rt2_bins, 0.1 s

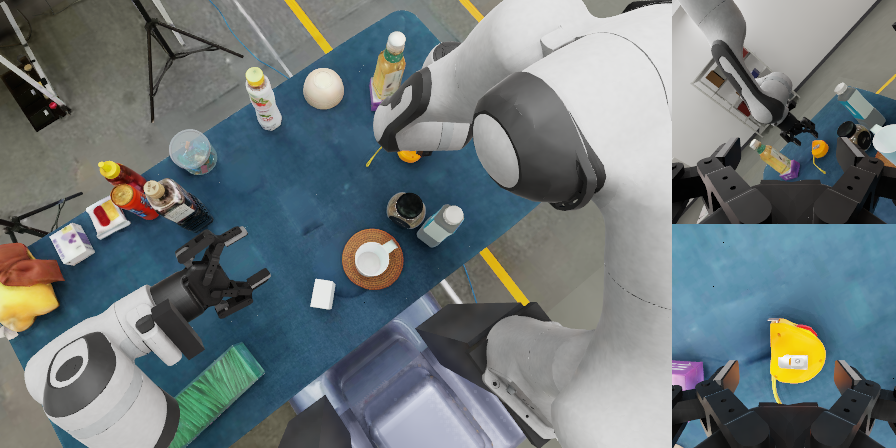R 508 -416 85, 2 -4 -100, -89 46 -3, 85. L 419 55 373, -1 -99 -16, -69 12 -72, 85. Camera 276 -6 985, 17 -12 -98, -57 -82 0

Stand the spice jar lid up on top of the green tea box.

0 128 120 135 128 128 128 0 128 117 123 137 128 124 0
